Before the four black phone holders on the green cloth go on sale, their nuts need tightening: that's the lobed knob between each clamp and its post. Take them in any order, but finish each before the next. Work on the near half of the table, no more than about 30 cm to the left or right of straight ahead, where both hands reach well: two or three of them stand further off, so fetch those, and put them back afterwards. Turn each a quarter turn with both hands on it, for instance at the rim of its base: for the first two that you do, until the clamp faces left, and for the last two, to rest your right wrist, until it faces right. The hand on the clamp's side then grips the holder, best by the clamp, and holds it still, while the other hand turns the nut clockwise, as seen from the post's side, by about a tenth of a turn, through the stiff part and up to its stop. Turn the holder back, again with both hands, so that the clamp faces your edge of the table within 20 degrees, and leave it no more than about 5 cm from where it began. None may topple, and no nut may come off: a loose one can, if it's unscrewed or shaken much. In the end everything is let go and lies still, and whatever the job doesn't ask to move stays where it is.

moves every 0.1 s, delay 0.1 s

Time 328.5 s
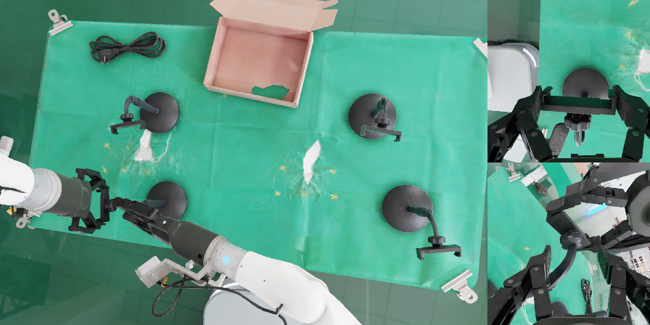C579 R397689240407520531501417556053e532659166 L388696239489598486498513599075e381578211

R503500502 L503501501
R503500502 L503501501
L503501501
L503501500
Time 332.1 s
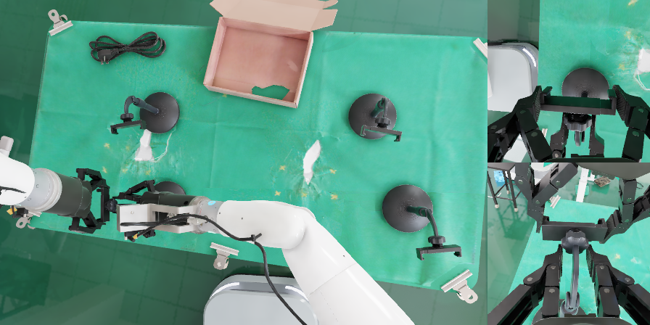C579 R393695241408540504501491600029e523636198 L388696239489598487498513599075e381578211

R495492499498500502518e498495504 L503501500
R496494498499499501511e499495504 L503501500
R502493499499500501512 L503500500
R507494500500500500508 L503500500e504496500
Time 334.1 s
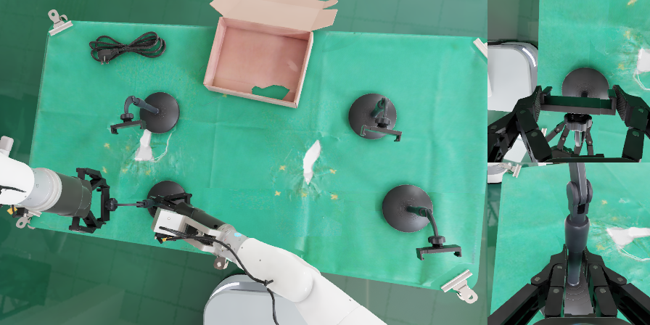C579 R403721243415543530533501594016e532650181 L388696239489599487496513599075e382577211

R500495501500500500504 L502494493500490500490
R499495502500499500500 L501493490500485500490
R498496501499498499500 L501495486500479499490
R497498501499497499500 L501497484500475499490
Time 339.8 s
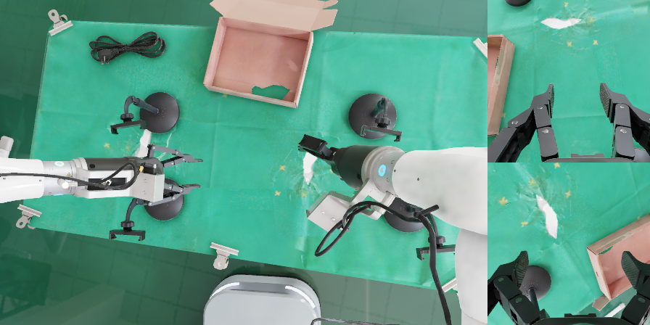C579 R511689268470594514418467546099e547587201 L444700262568573507496513401051e365597207

R561482518510486486500 L525529519491481492500
R549485514508489488500 L519525514492484494500
R541487512506491490500 L515521511494488495500
R529492508504494493500 L510514506496492496500e502519497
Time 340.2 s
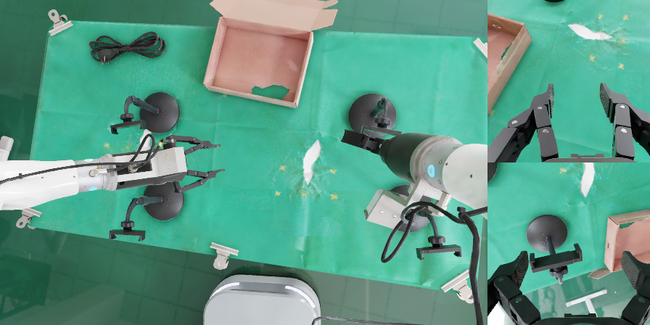C579 R532683274483596521406478526099e548582199 L452708269573567516521501402050e368607207

R518495505502497495500 L506511502497495498500
R508498502501498498500 L500508500
R503499501 L498506499
L498503500
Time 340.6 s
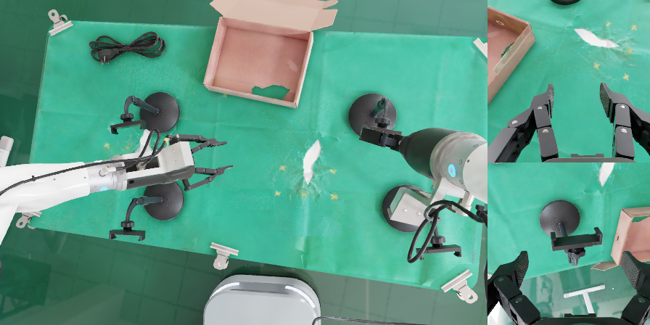C579 R537682275486596522404481523099e548581199 L454710270573565518525499403050e368611207

L499503499
L499503499
L499503499
L499503499
hold
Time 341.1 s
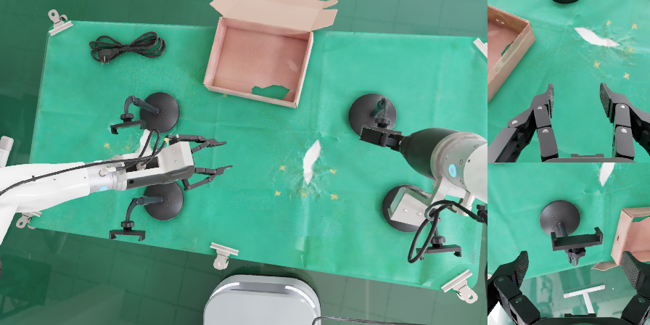C579 R536682275486596522404481523099e548581199 L454711269573566518525498403050e368611207

hold
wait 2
R499505502
R498509504501499500500
R496520506
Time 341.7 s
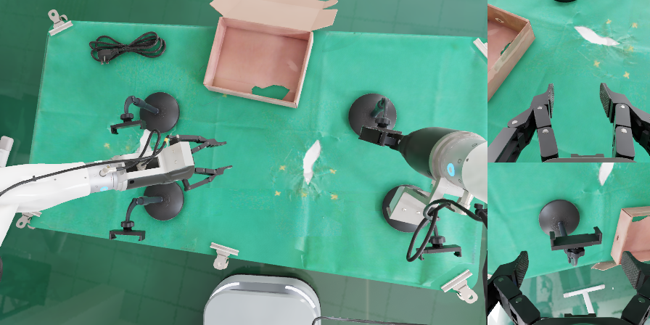C579 R536682276486596523404481522099e547582200 L454711269573566518525498403050e368611207

R495529508501499500500
R495531507500499500495
R495528505500499500495
R496520504500500500485
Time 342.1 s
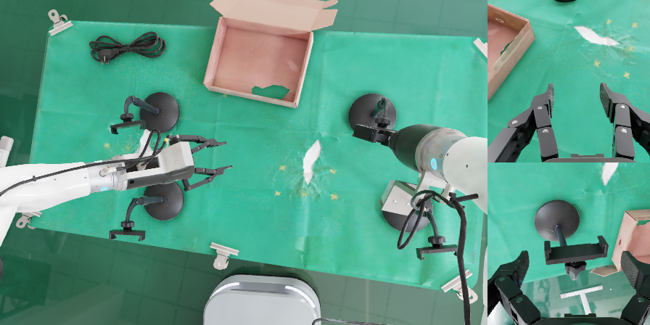C579 R534694279486596524404481521096e546588201 L454711269573566518525498403050e368611207

R498513502500500500488
R499506502500500500484
R499503500500500500490
R499501500500500500486
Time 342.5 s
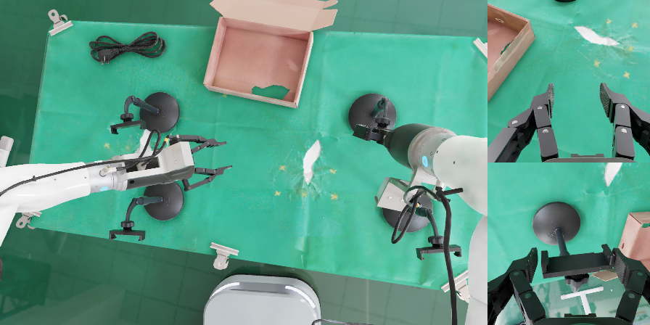C579 R533697280486596524404481521077e545590202 L454711269573566518525498403050e368611207

R501501500500500500490
R502501500500500500481
R501501499500500500481
R501498499500500500481
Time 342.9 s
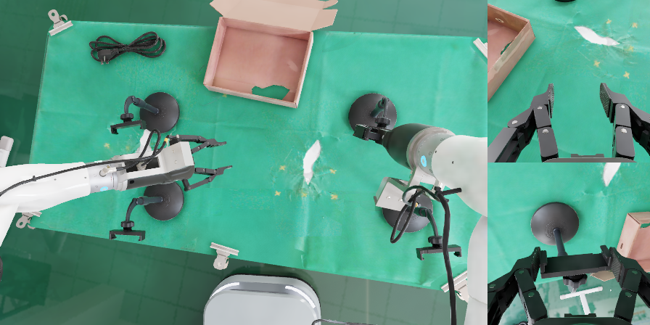C579 R533697280486596524404481521075e545590202 L454711269573566518525498403050e368611207

R501494500
R500483499
R497473501
R481477495501499500490
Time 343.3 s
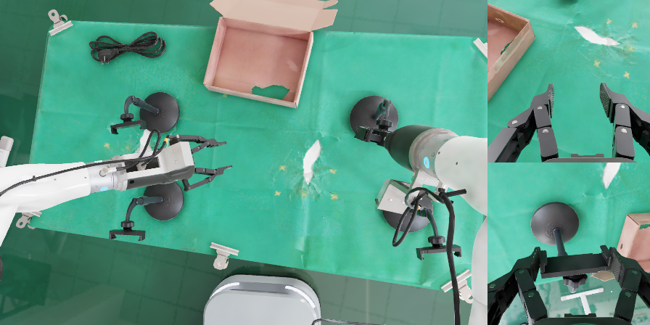C579 R533693279486596523404481521075e546588201 L454711269573566518525498403050e368611207

R467486487500498500490
R458494481500496500490
R458496482501496499490
R454497482502495500490
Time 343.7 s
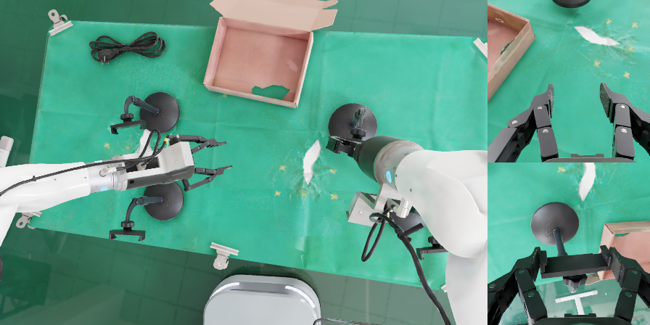C579 R516689271486597521403481518075e549584199 L454711269573566518525498403050e368611207

R452496484502496500490
R452497486501496500490
R450497488501496499490
R447497489501496500490
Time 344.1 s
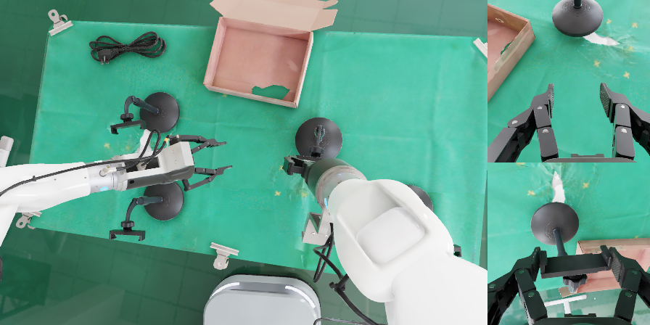C579 R499689264485596521403481515075e547582200 L454711269573566518525498403050e368611207

R446497490502494500490
R451497492502495499490
R455497494501496499490
R463498497501496500490
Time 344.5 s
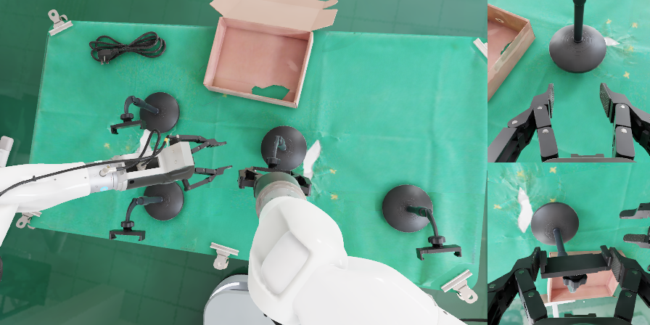C579 R479689259484596521402481511075e538580205 L454711269573566518525498403050e368611207

R470498498501497500490
R480498500
R486498500
R494497502
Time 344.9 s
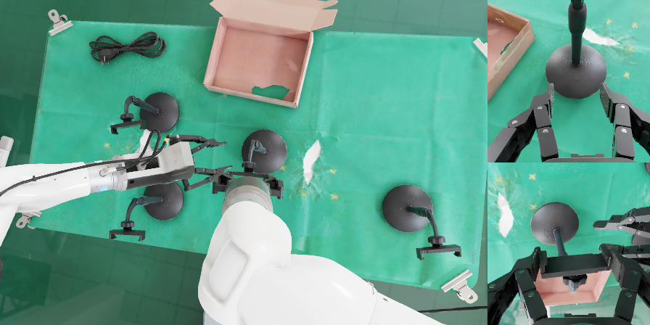C579 R468689257484596521402482508075e530580208 L454711269573566518525498403050e368611207

R497497503e499504501
R499497503e500504501
R499499502
R500499502
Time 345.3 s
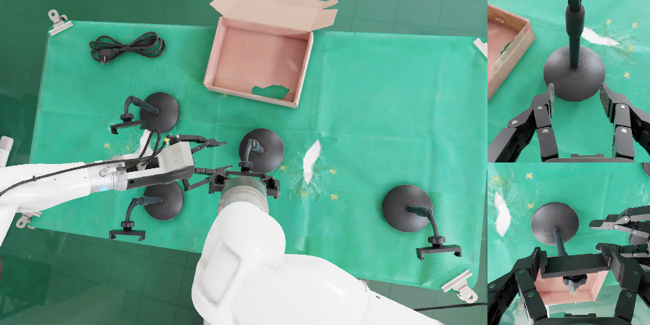C579 R468689257484596521402482508075e529580208 L454711269573566518525498403050e368611207

R499498502
R499498502
R499498502
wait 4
L506497502500499499495
L511495504500498499495
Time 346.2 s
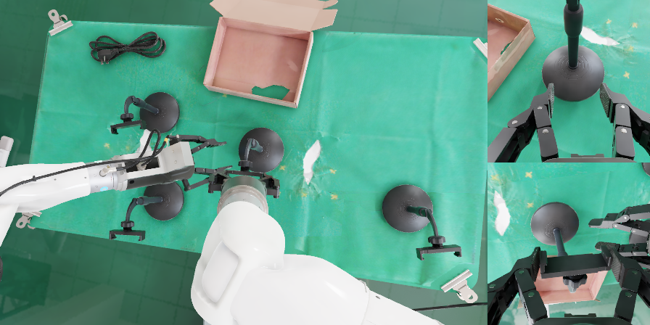C579 R467689258483596522402481508075e529580208 L454711270573566518525499403050e368611207

L525492508500497498500
L536490513500496498500
L538500510500497498491
L534511508501499499491
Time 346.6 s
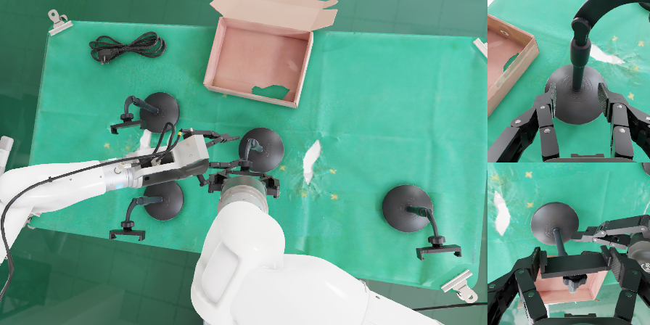C579 R467689258483596522402481508075e529580208 L464709273574564522530498405045e372610208

L523515504500500500480
L516511500500501500484
L509504499500500499479
L504501499499500499486
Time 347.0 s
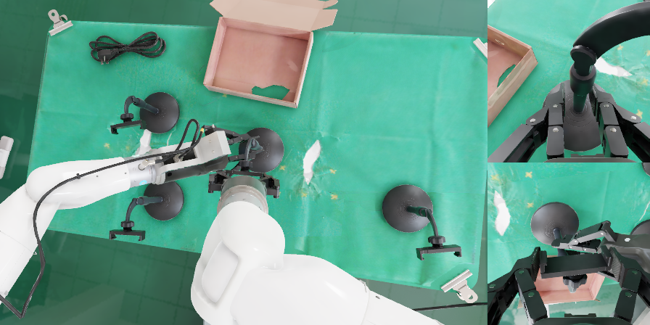C579 R467689258483596522402481508075e529580208 L472714275574564523530499405021e379614210

L501500500500500500489
L501500500500500500494
R501502498500497500490 L500501498500500500494
R502503497500495500490 L500502497500500500494
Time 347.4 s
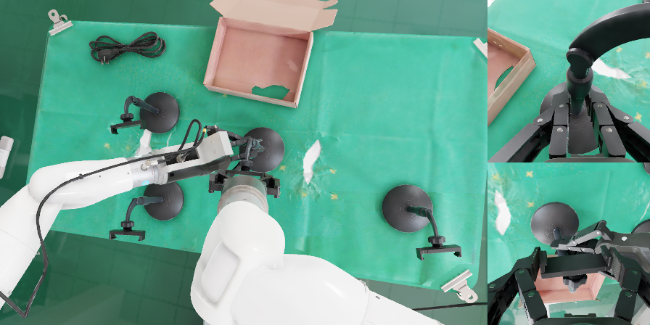C579 R468689258484596522402482507075e530580208 L472714275574564523531498405016e379615210

R507505492500489501490 L501505492500500500504
R511507488499484501490 L502506489e490507495
R515507486499480501490 L502507484500501499500e487509493
R517507485499476501490 L502507482
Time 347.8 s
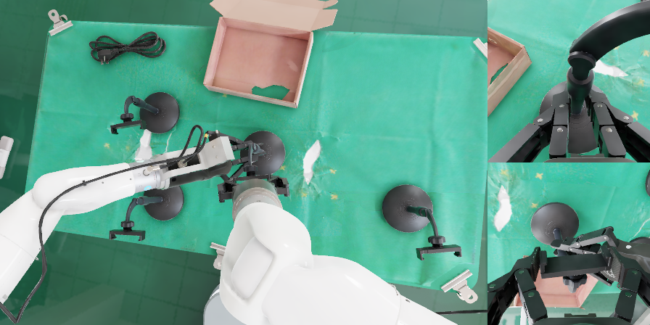C579 R472691254480596517403483481075e536583206 L473716272574563523530499405016e376616208

R519508484499474501490 L503508479499500498500
R519507485499474501490 L502507480
R518508487498474501490 L502508478500500499500
R517508488498474501490 L502508479
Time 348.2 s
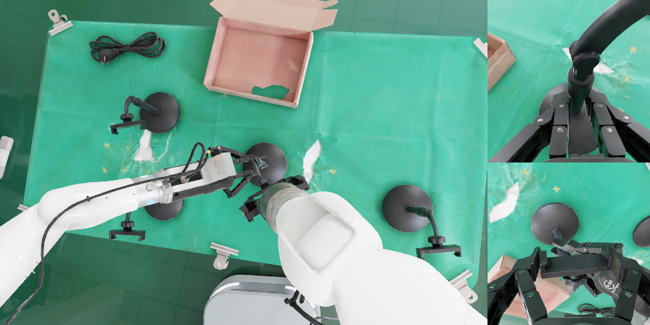C579 R480694248475596507420483443075e543587203 L474719264575562523530499405016e371619205

R515505488499474501490 L502505478500501499500
R514502489499473501490 L502502478
R512501491498473501490 L501501478500500498500
R509501491498473500490 L501501478
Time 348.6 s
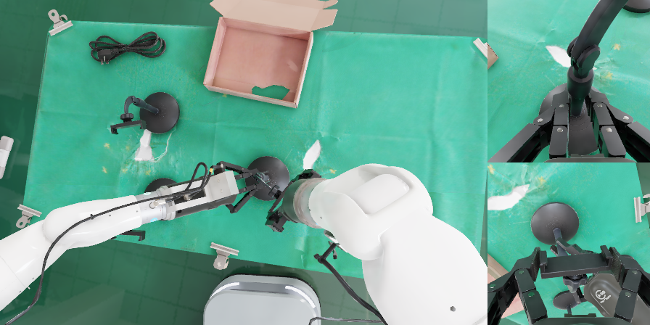C579 R486695245473596497446483417075e541590204 L476720257576561522529499404016e367620203

R507501491499474500490 L500501478
R505500492499475500490 L500501479500501499500
R502500493499479500490e469494511 L500501483
R501501494499483500490e470494509 L500502486
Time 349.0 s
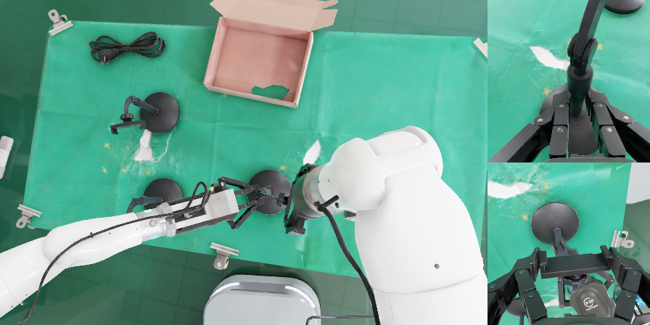C579 R491695242477596486485482403075e530590209 L477720247578559521528498404016e362622200

R500499496499489500490 L500500491
R498500496499493500490 L499500494
R498502496499496500490 L498502496500500500524
R498505496 L498505498500500500524
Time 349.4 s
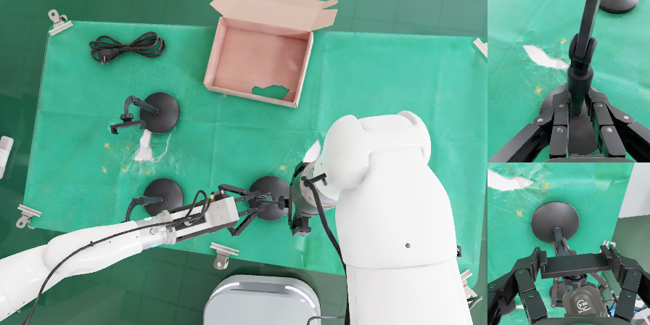C579 R491695241479596483496482402075e523588211 L477720245578559522528498404019e360622199

R499505497 L499498499500502499532
R500504498 L501490500500503498519
R500503498 L504474500501508495511
R500503497 L505463501501512494500
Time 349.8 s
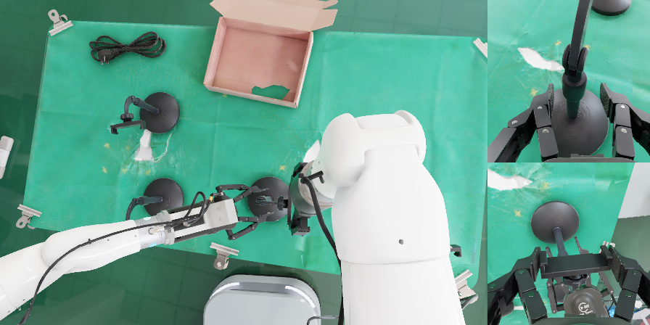C579 R491696241479596483496482402075e522589212 L478718243580557518524497403052e361622199

R500503497 L506453502501514492500
R501503497 L511447500501516491500
R501503497 L511453498500514492500
R501502497 L512460496500513493500
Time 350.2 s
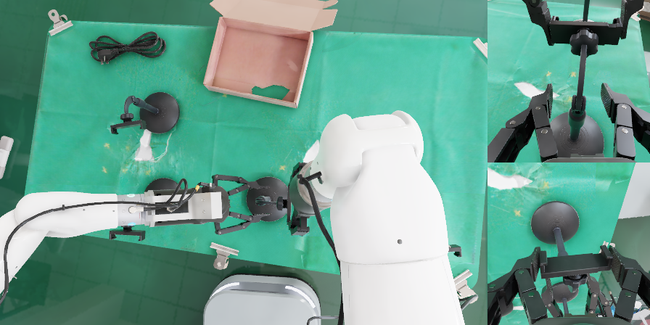C579 R490696241479596483497482402075e522589212 L479700244587549502505496400053e365619203

R501502498 L510473495500509495500
R501502498 L509482496500506497500
R501502497e501496499 L505492497500503498500
R501502498e502495499 L503496500e502504499
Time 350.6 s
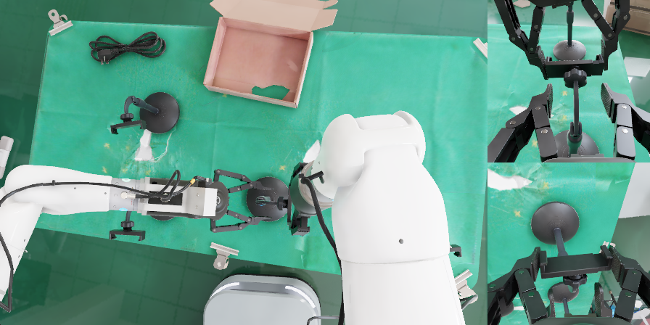C579 R491697241479596483496482402075e522589212 L482691244590543492493497400053e374619207

R500501498 L502499498
R500501498
hold
hold
